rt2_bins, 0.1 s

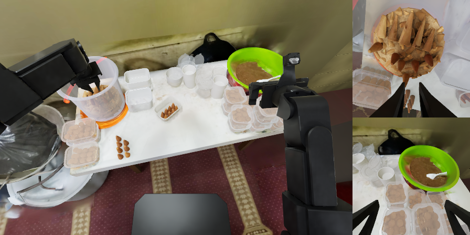R 548 -258 249, 85 -6 -52, 1 -99 12, 99. L 618 343 152, 1 2 -100, 52 -85 -1, 21. Base. Camera 218 25 623, 50 0 -87, 0 -100 0

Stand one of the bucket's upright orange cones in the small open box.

0 128 128 128 128 128 128 2 123 129 121 131 132 128 203 128 128 128
